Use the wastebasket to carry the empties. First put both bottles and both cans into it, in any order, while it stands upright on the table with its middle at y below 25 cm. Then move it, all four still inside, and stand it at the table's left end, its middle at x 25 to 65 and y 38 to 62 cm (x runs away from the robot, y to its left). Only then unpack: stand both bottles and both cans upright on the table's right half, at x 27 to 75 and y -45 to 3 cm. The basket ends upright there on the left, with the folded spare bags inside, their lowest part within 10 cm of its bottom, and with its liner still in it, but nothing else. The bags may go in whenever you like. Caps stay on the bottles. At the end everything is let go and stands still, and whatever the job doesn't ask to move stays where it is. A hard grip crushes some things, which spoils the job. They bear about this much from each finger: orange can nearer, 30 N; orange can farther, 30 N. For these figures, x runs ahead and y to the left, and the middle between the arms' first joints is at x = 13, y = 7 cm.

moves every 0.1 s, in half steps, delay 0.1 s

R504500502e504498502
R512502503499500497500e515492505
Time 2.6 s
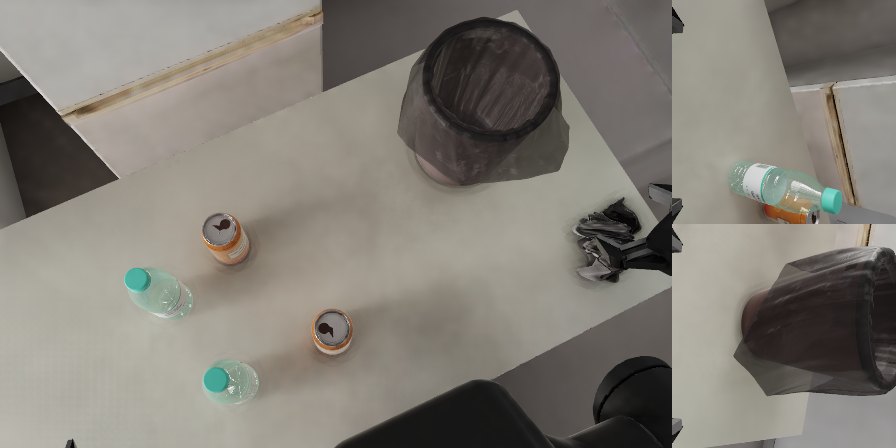C574 R603714317447559561575498566107e611694203 L400710241499555583600504498107e463686139

R525502507496500494500e532484508
R539502511493498492500e549476513
R552500517492498490500e563466522
R563496522492500488500e572456526
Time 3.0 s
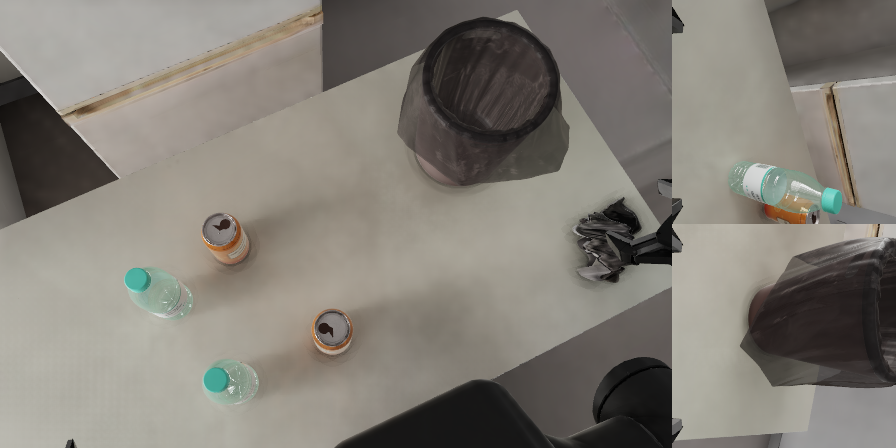C574 R608714319449563558574498567107e618690206 L400710241499555583600504498107e463686139

R566490528491500485500e577446533
R569484536490498482500e581436543
R566474547490498482500e582428557
R562466557490498482500e580418567
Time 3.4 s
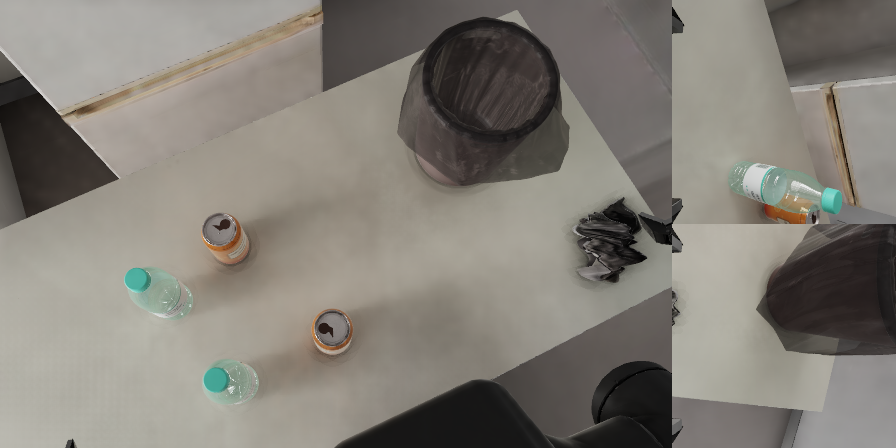C574 R620711325455571554573494568107e633679214 L400710241499555583600504498107e463686139

R551458567492496483500e572412579
R538452576492496483500e561408589
R519448585492494483500e550406599
R498446591494492484500e535406608
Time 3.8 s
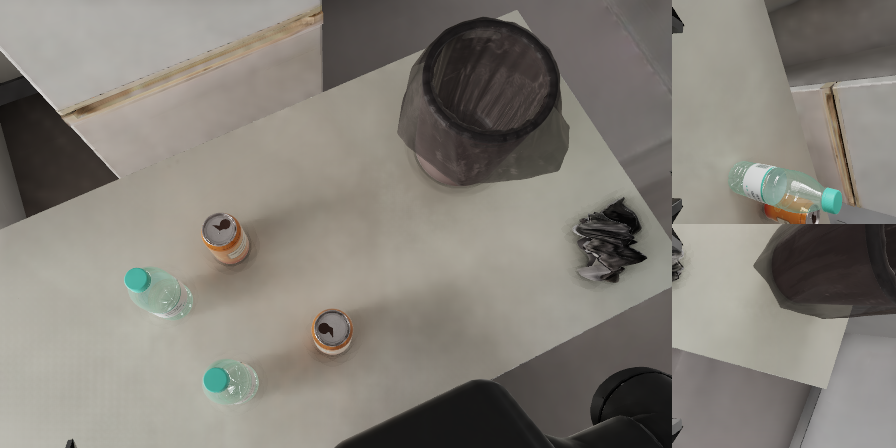C574 R629700342462579548569490571107e647660233 L400710241499555583600504498107e463686139

R477446595495492487500e519410614
R455450596493492490500e504416618
R431456596494490493500e487424621
R412466592494488493500e473432619
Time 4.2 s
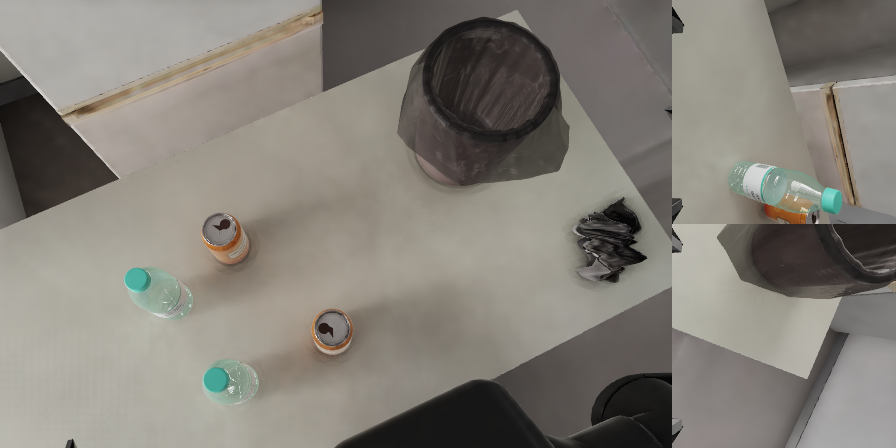C574 R619690361464583543564489576107e649643256 L400710241499555583600504498107e463686139

R398476581494488495500e461444616
R383484570492488499500e451454609
R377492559493488501500e444466600
R375500549493488501500e440474589
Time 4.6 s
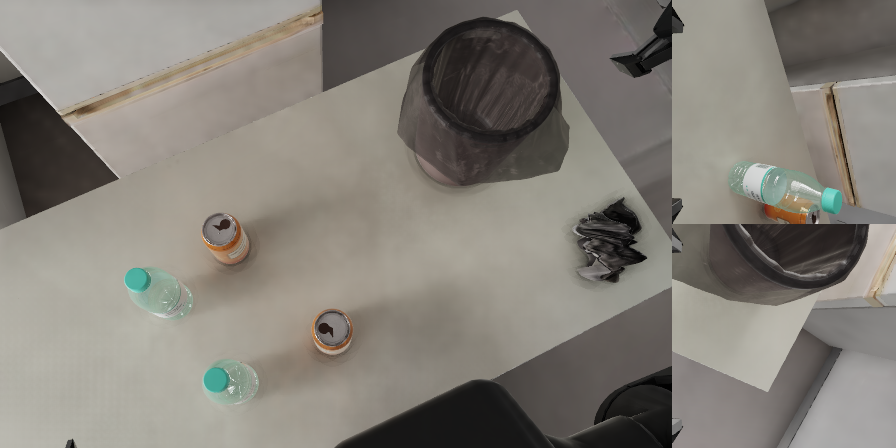C574 R596686376461585536557492582107e640633277 L400710241499555583600504498107e463686139

R381506536491490500500e438482580
R388508524492492503500e441488568
R401510515492492503500e448494553
R422512509493494501500e457498542
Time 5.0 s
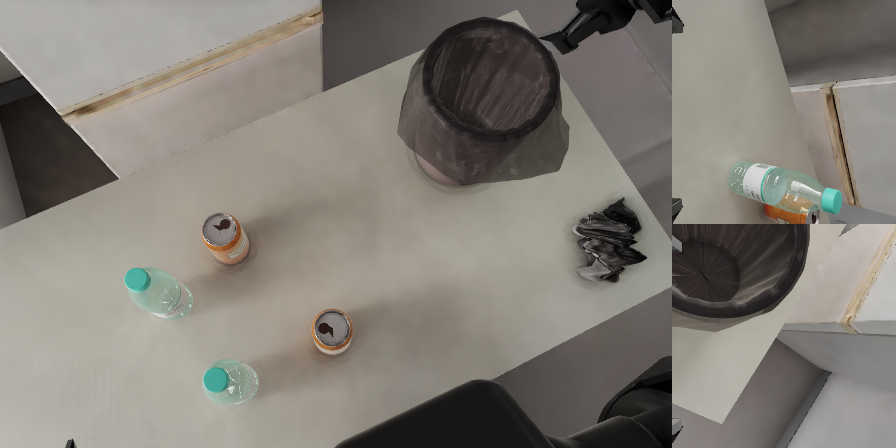C574 R576687381458586529552497585107e630630290 L400710241499555583600504498107e463686139

R438510505495496502500e467500529
R466506502e482500516
R488502501e493500506
hold
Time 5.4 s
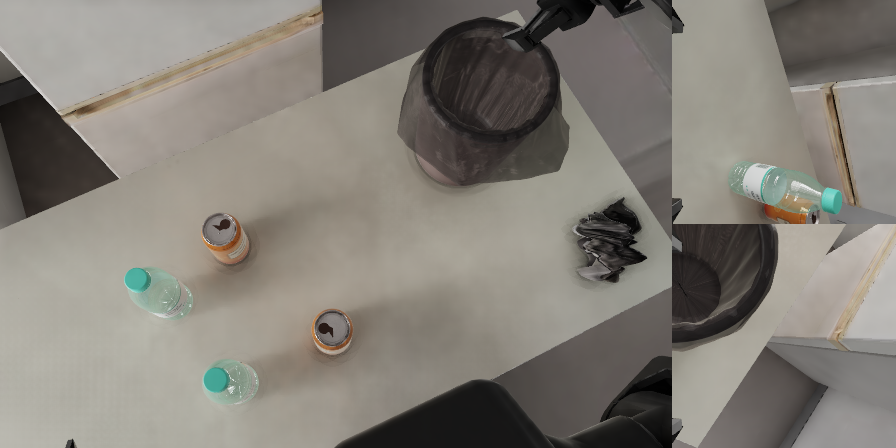C574 R565688381456586525550500587107e624630296 L400710241499555583600504498107e463686139

hold
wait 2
R500510500500500500460 L500500500500500500477
R500518500500498500460 L500500500500500500477
R500522500500498500463 L500500500500500500482
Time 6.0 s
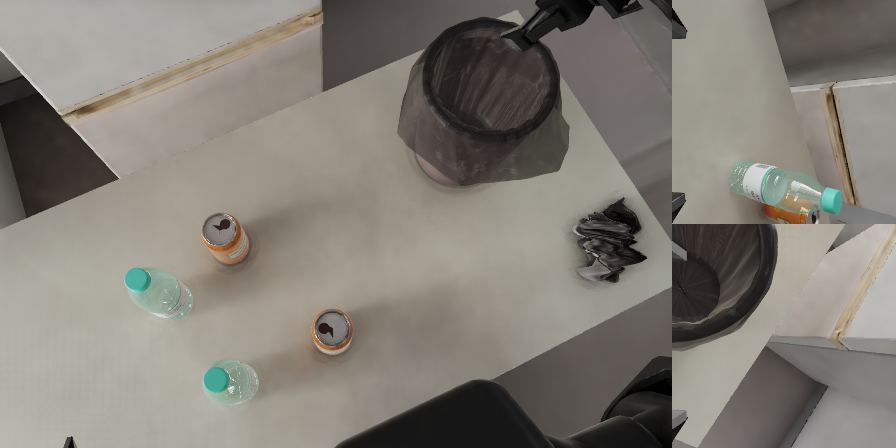C574 R565689382456586525550500587089e624630296 L400710241499555583600504498095e463686139

R502522501500500500482
R503522499500502500494 Le492486490
R503518499 Le491482487
R503516499
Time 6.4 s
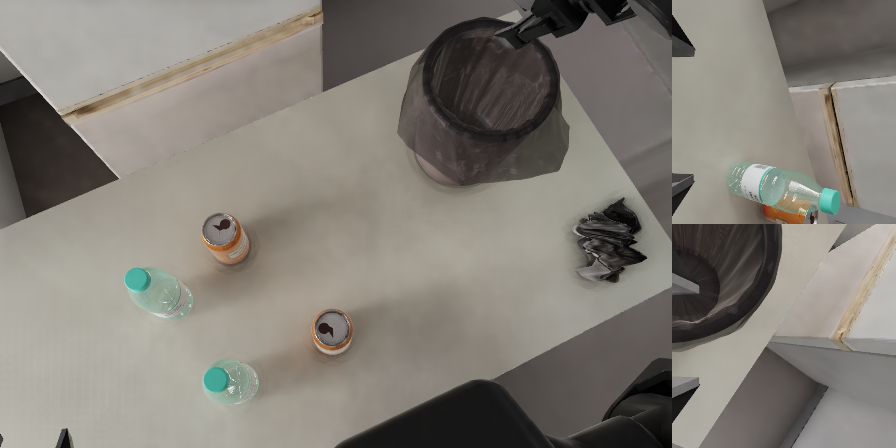C574 R565693382456586525550500587062e624632296 L400710242499555584600504498084e463685138

R500516500
R503518499
R503516499
R503514499
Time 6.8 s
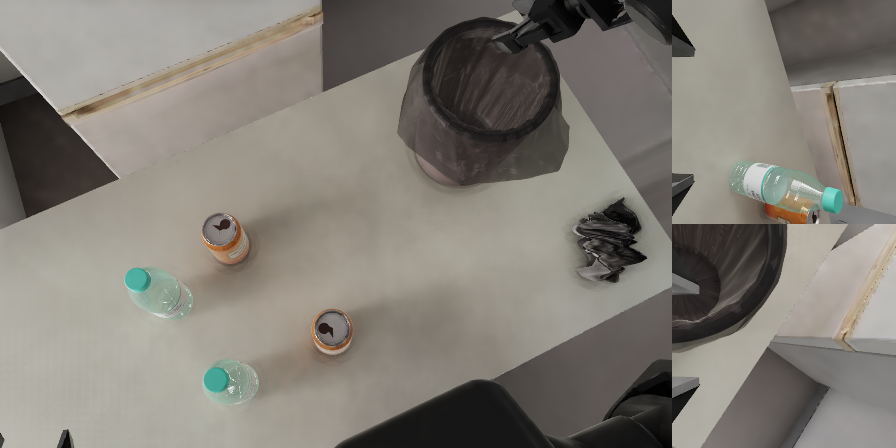C574 R565696382456586525550500587062e624633296 L400710241499555583600504498084e462684137

R503514499 Le492484490
R503514499 Le492482490
R503512499
R502510501
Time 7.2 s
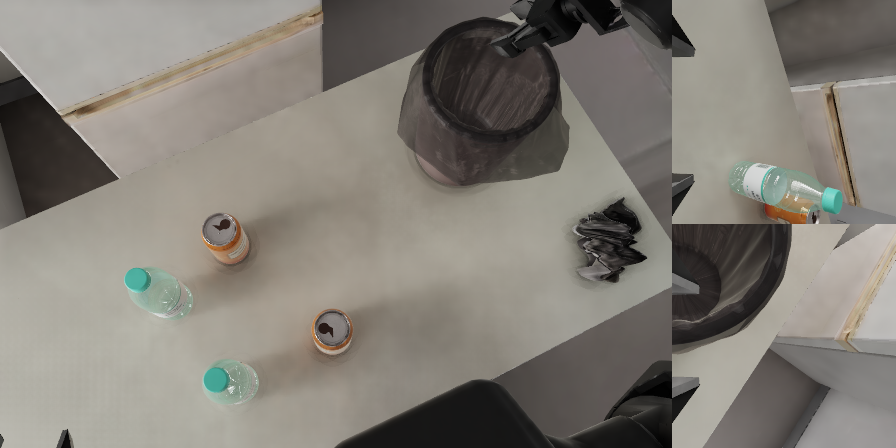C574 R565698382456586525550500587062e624633296 L400710241499555583600504498084e461682136

R502510501
R502510501
R501510498
R501510498
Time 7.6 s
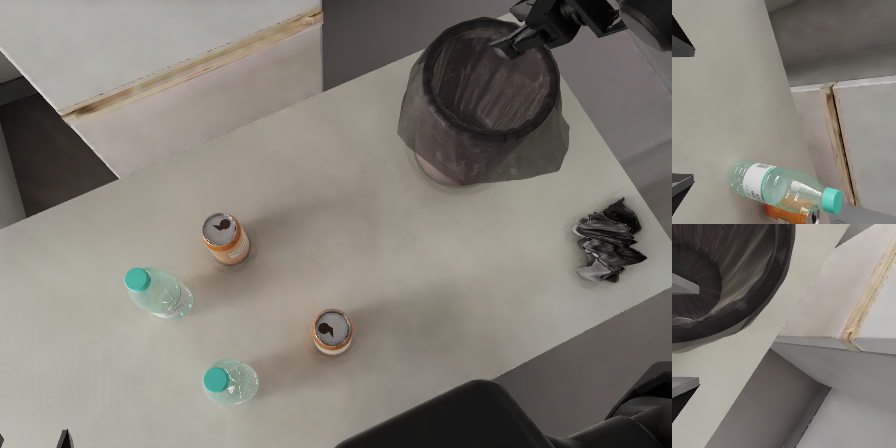C574 R565700382456586526550500587062e624634296 L400710241499555583600504498084e461682136

R501510498 Le493486490
R500510500 Le493484490
R500510500
R500510500
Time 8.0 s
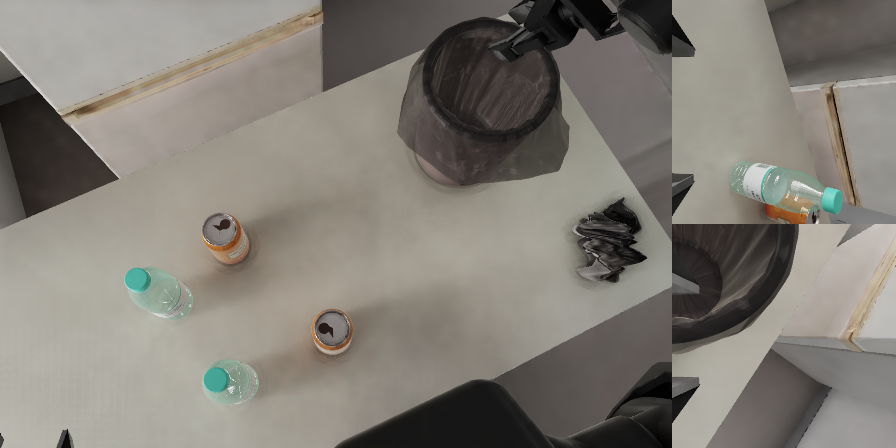C574 R565701382456586526550500587062e624634296 L400710241499555583600504498084e460680135

R501508498
R501504498
hold
hold
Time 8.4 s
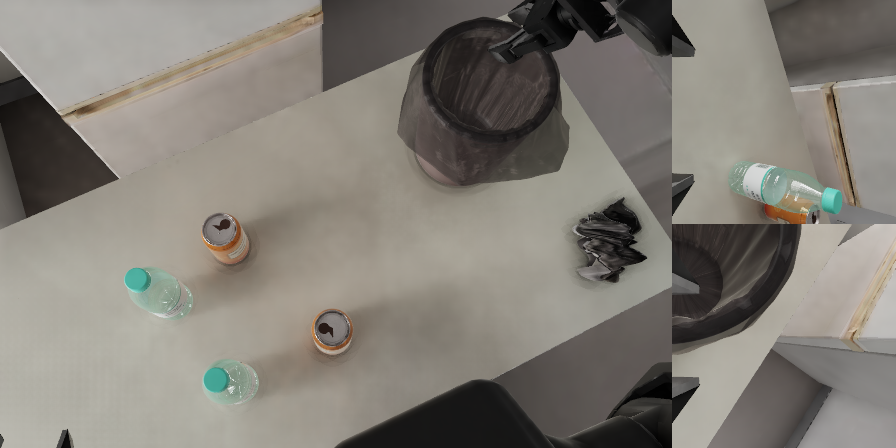C574 R565702382456586525550500587062e624635296 L400710241499555583600504498084e460680135

hold
hold
R500500500500498500460
R500500500500498500460
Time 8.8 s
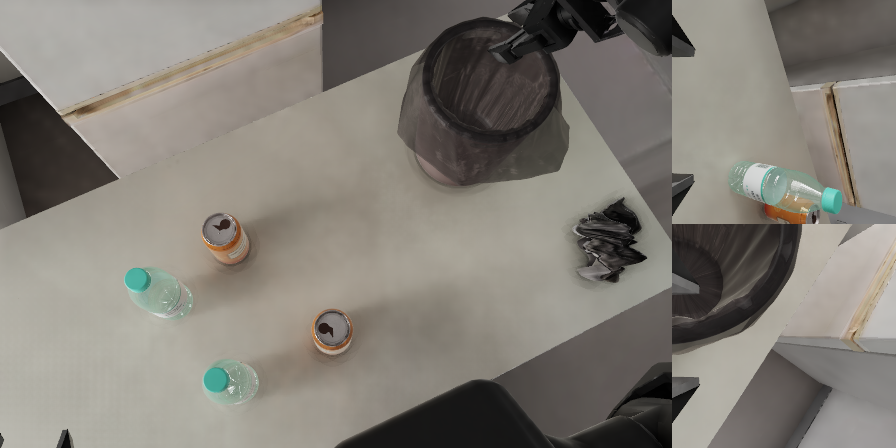C574 R565702382456586525550500587057e624635296 L400710241499555583600504498084e460680135

R502500501500500500460
R500500500500500500467
R500500500500500500476
R500500500500500500477
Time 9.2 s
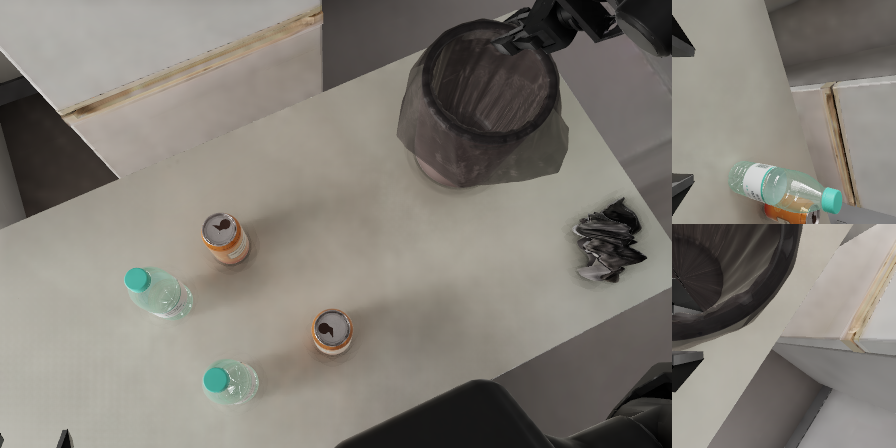C574 R565702382456586525549499587024e624635296 L400710241499555583600504498084e460680135

R500500500500500500477
R490500493
R482500486
R475500478
R475500478
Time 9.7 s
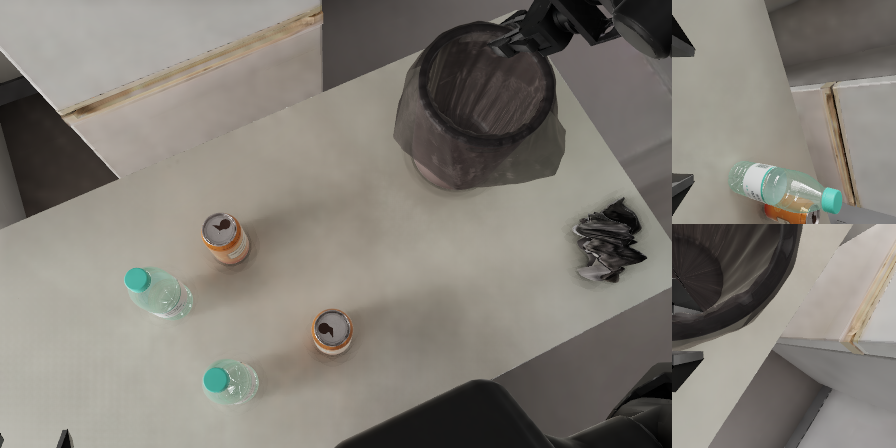C574 R563702380457586526550499587024e624635296 L400710241499555583600504498084e460680135

R476500480
R478500481
R477500479
R475500478
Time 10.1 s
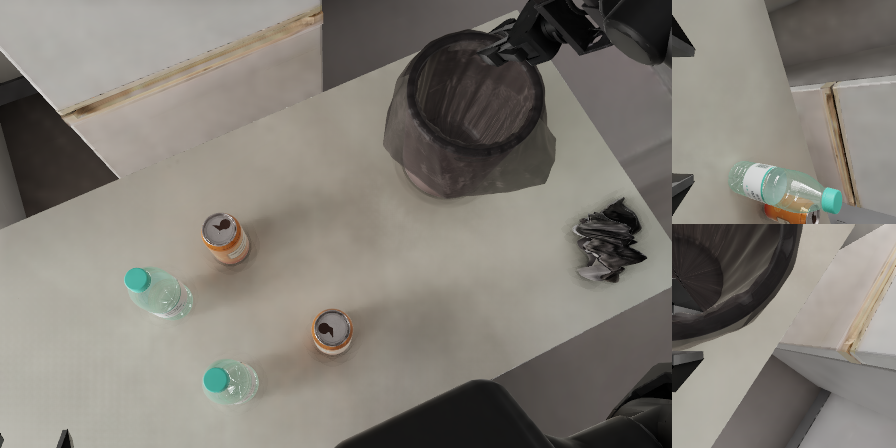C574 R559702376457586526550499587024e625634296 L400710241499555583600504498084e460680135

R475500478
R475500478
R475502478
R477502479
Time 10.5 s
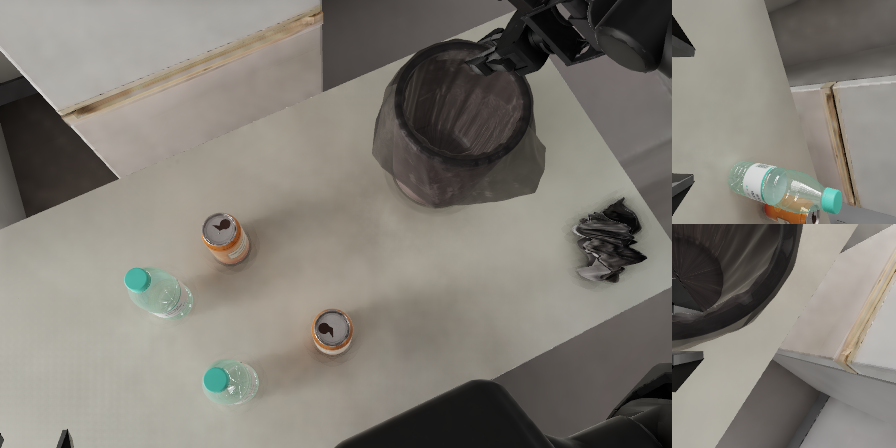C574 R554702372456586526550499587024e625634296 L400710241499555583600504498084e460680135

R483500484
R483500484
R480500482
R475502478
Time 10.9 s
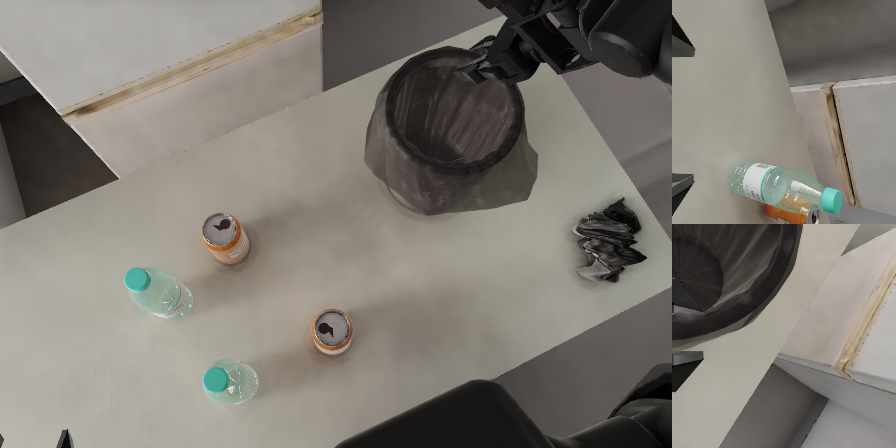C574 R551702369457586526550499587024e625635296 L400710241499555583600504498084e460680135

R472502479
R471500476
R473500477
R473500477
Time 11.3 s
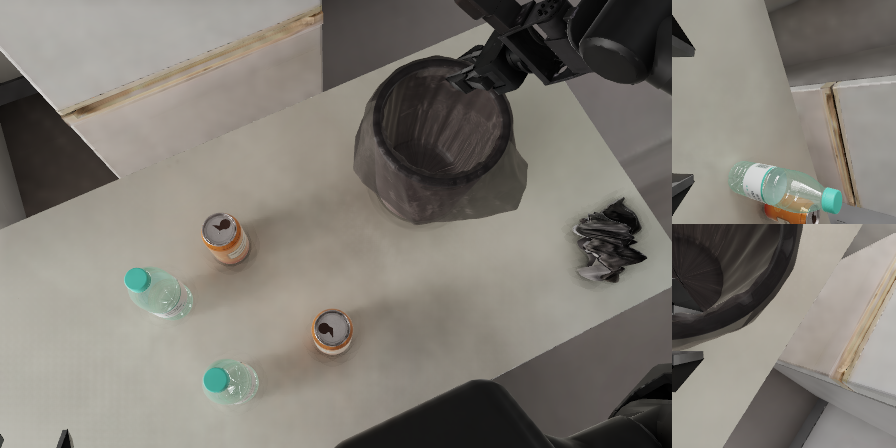C574 R546702366457586526550499587024e624635296 L400710241499555583600504498084e460680135

R479502484
R478502481
R476500480
R473500477
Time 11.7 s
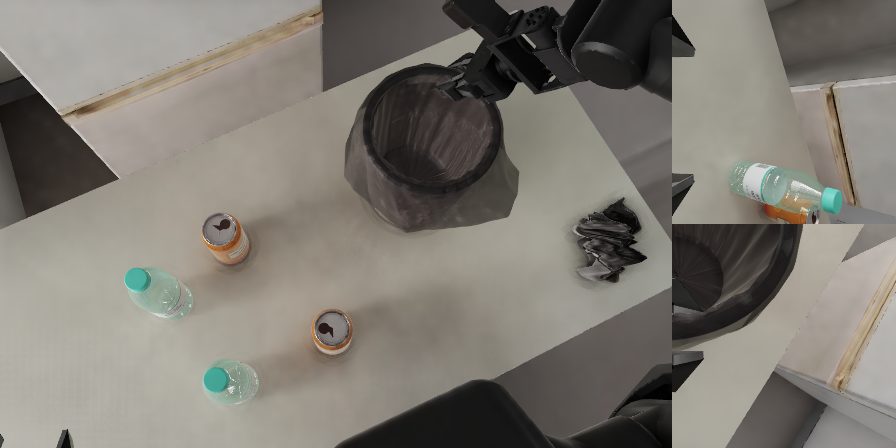C574 R543702362457586526550499587024e624635297 L400710241499555583600504498084e460680135

R473500477
R473500477
R473500477
R473502477
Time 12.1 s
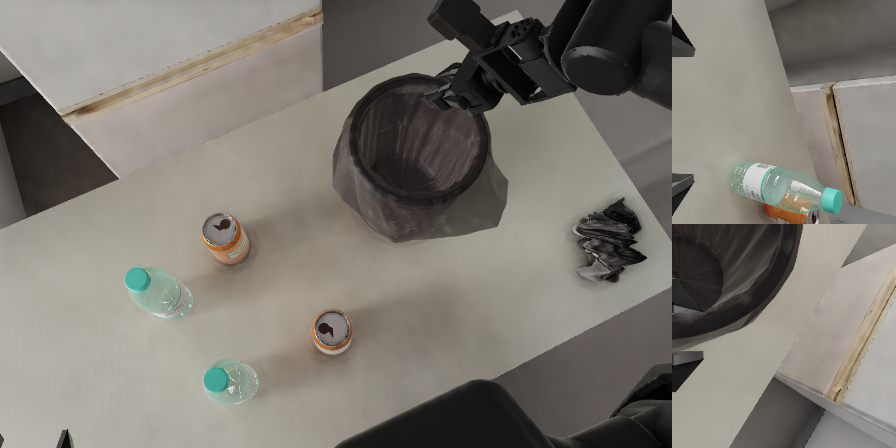C574 R538702358457586526550499587024e623635298 L400710241499555583600504498084e460680135

R480502482
R480502482
R478500481
R471500476
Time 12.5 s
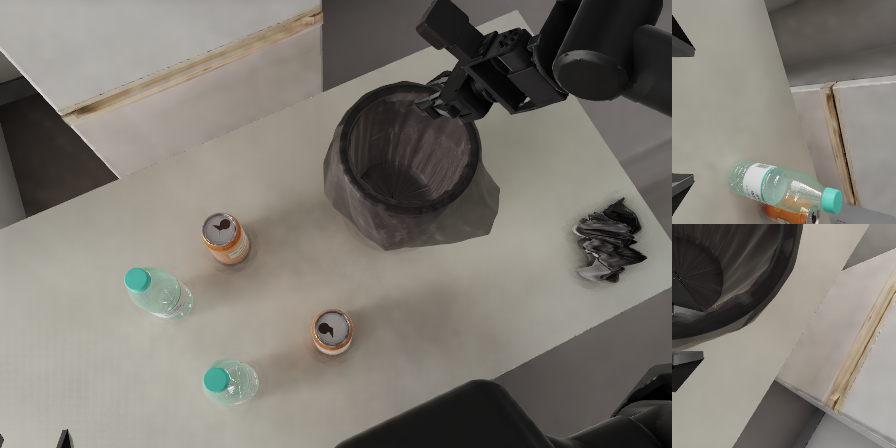C574 R534702355457586526550499587024e621635298 L400710241499555583600504498084e460680135

R473500477
R473500477
R473500477
R471500476
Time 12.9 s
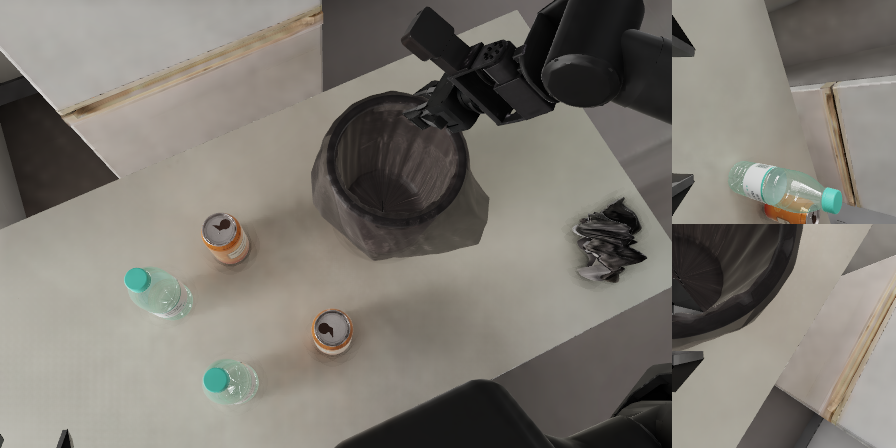C574 R530702351457586526550499587024e620635299 L400710241499555583600504498084e460680135

R478500481
R480500482
R478500481
R473500477
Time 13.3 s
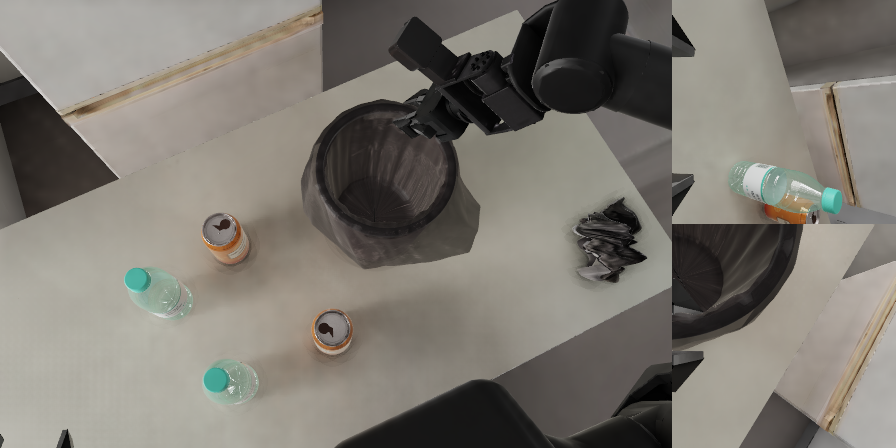C574 R526702348457586526550499587024e619636300 L400710241499555583600504498084e460680135

R471500476
R473500477
R473500477
R475502478
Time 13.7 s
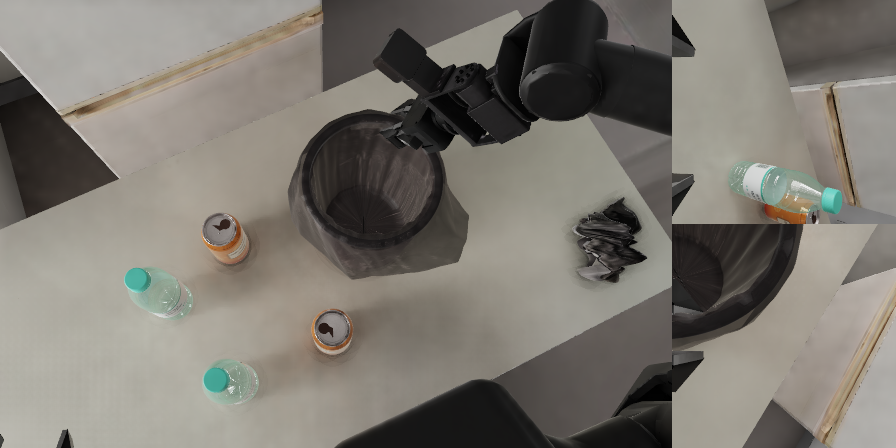C574 R521702344457586526550499587024e616636302 L400710241499555583600504498084e460680135

R473502477
R473502477
R474502475
R474502475
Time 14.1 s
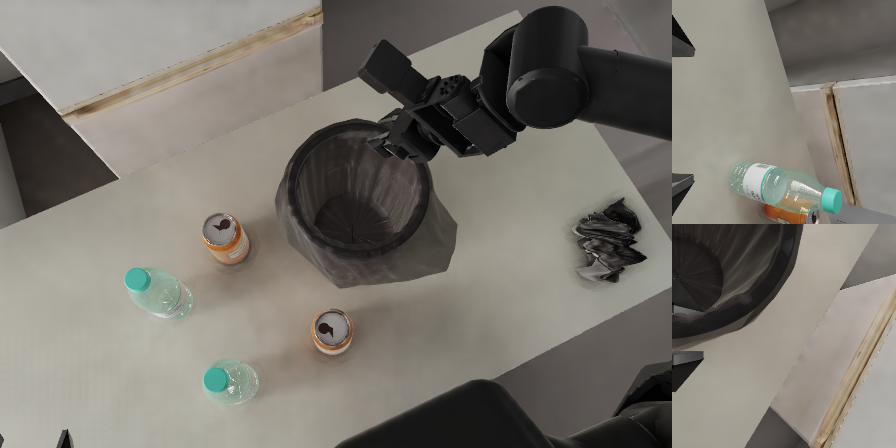C574 R517702341456586526550499587024e614636303 L400710241499555583600504498084e460680135

R482502481
R487502485
R486502487
R488502488498498499535
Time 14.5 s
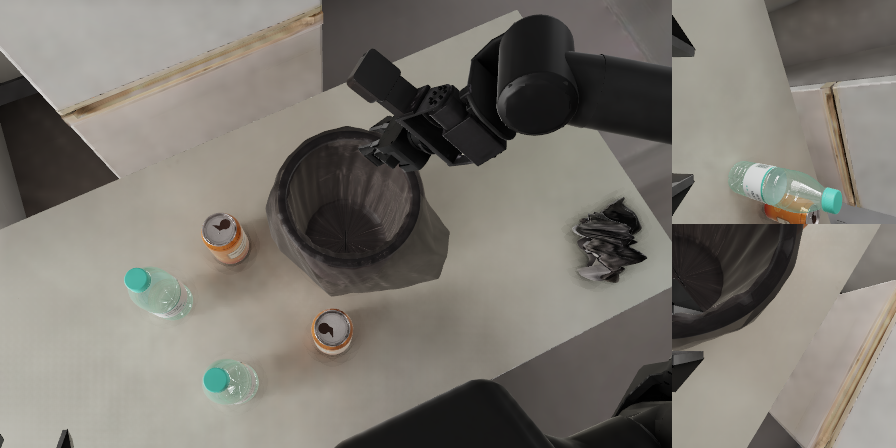C574 R514702338456586526550499587024e612636304 L400710241499555583600504498084e460680135

R494502493498498499535
R499502497500500500530
R500500500500500500511
hold
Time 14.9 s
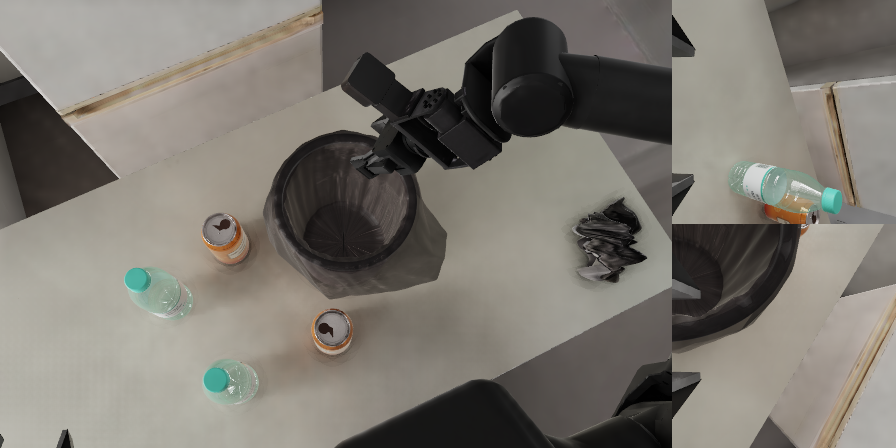C574 R512702337456586525549500587056e612636305 L400710241499555583600504498084e460680135

hold
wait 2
R498470499
R500438500
R518408504504500502540
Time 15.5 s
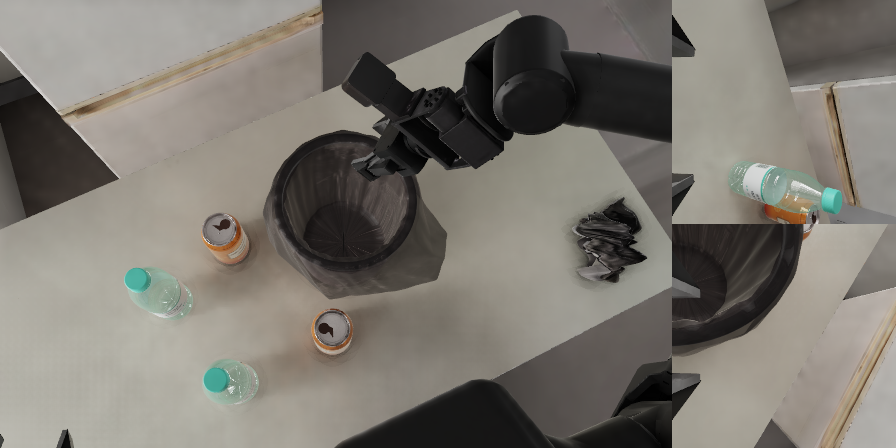C574 R513699335457587523549501587057e612635304 L400710241499555583600504498084e460680135

R538398499504502502540
R564402494504502502538
R578410487504500502520
R552448493504500502508
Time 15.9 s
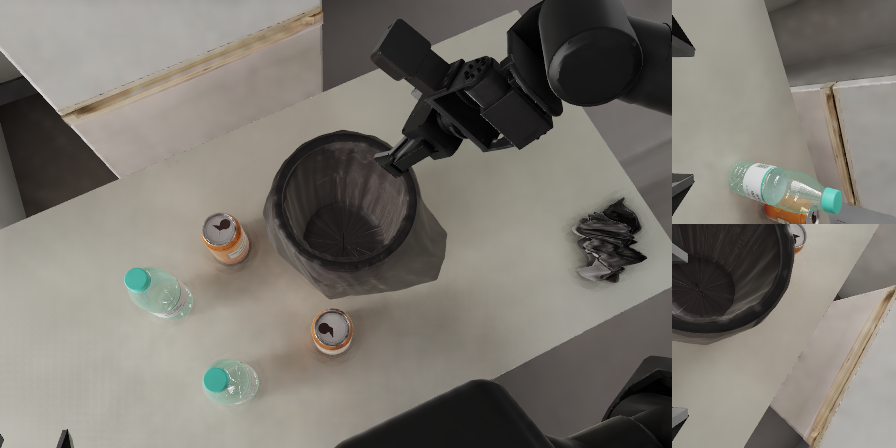C574 R525679333457587524549501587104e618628300 L400710241499555583600504498084e460680135

R514478502
hold
hold
hold
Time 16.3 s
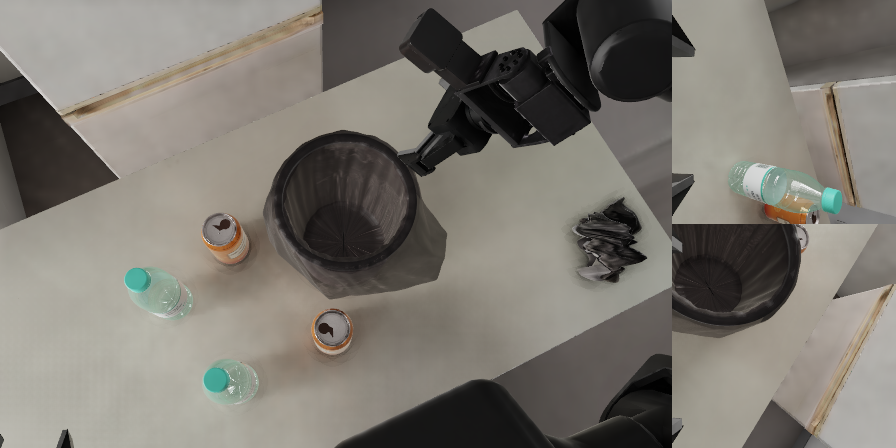C574 R526677333456586525549500587106e623627297 L400710241499555583600504498084e460680135

R513514506496508500500e507504494
R550554520487528501500e529518480
R609610536474554499500e555536455
R670664532460578495500e576548429
R721698505454596490500e584548406
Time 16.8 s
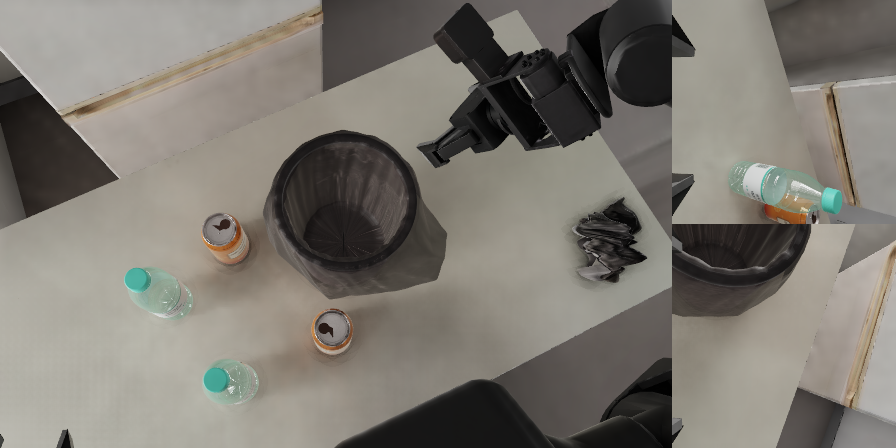C574 R545695340464590525576512564106e632632288 L400710241499555583600504498084e460680135

R757714460451604482500e583542388
R664634457469562486500e547522429
R664620427469558482500e538512430
R693626398466574478500e540512411
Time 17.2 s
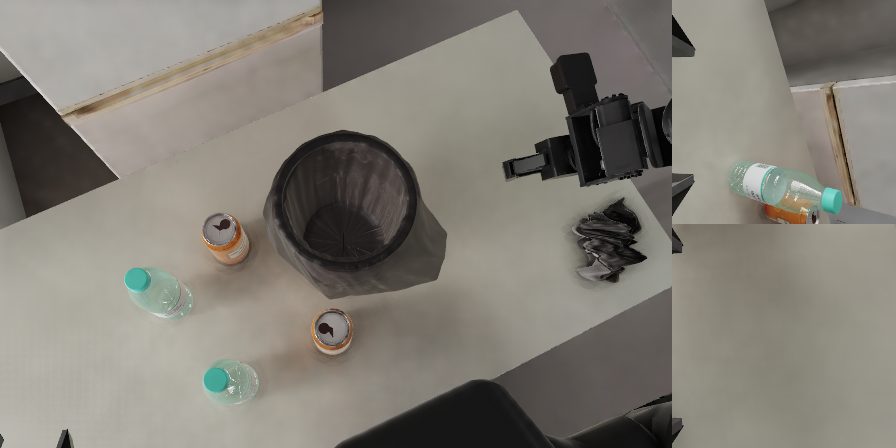C574 R580723334483597517598514517106e643638273 L400710241499555583600504498084e460680135

R710630369463574475500e540510402
R623574406476544485500e522504437
R550528457490518493500e507500475
R511506490
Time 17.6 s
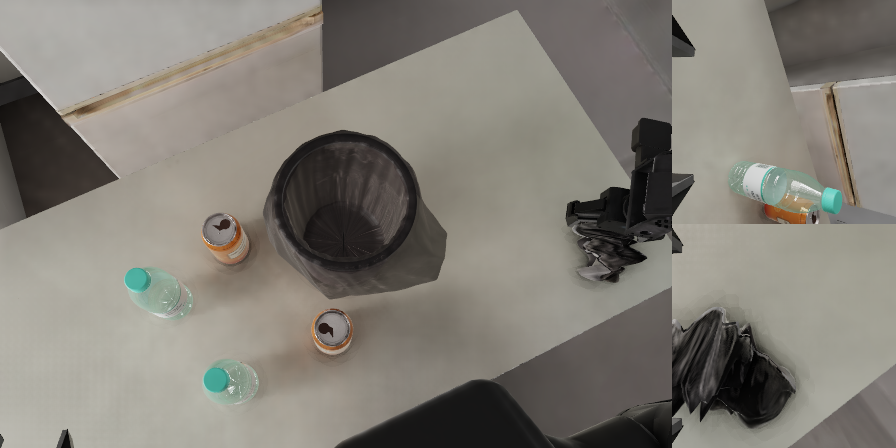C574 R611742315500600501597500476106e649639259 L400710241499555583600504498084e460680135

hold
hold
hold
Le496498500
L497498503497504501500e487494499
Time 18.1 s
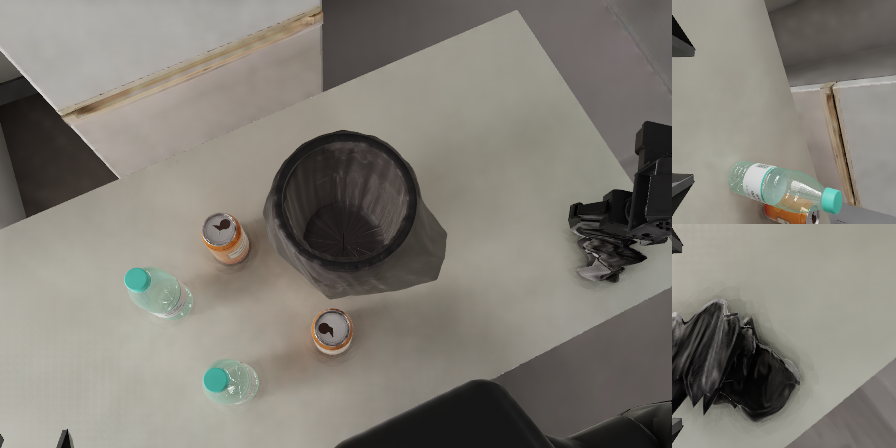C574 R612743315500600501597500475106e649639258 L400710241499555583600504498084e459680135

L493498506494508504500e471488500
L489496510493512506500e456482500
L485496513490514507500e445474501
L484492517488518508500e432468505
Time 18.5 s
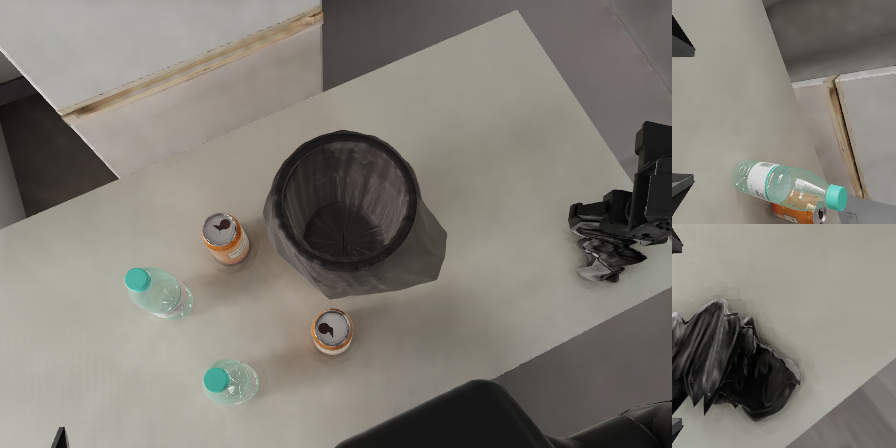C574 R612743315500600500597500475106e649639258 L398709244504559581599507490084e451676135

L483488523487522509500e422462509
L482486529484524510500e414454516
L484486536484526510500e407448526
L485482544483528512500e405444536
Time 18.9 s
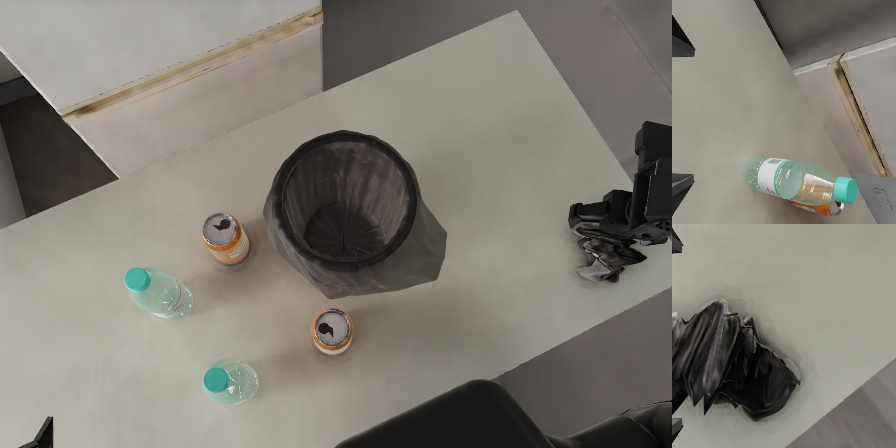C574 R612743315500600500597500475106e649639258 L395707248511566574596511475084e437669138

L490480551481530513500e404440549
L496478562481532513500e402436561
L504478570482534511500e407434575
L512480576482536511500e415434587
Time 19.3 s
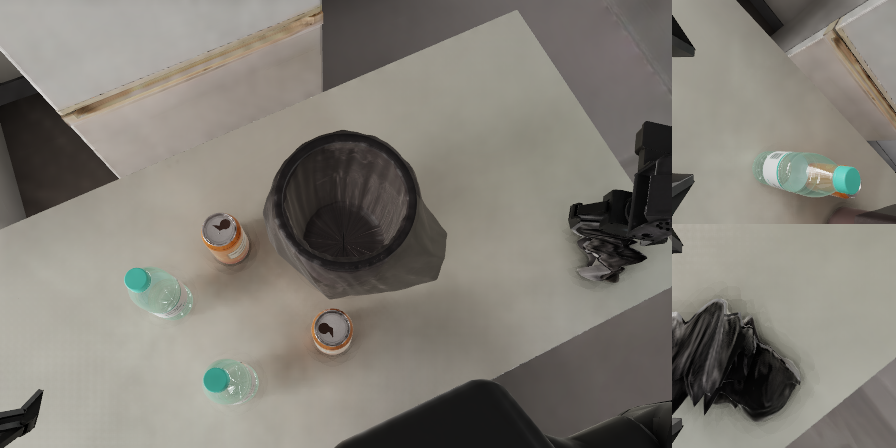C574 R612743315500600500597500475106e649639258 L394702261521578559586515451084e416655151

L522478582483536514500e423434597
L535480588483536514500e434436608
L548482589483536512500e446440616
L560486591484536510500e458444623
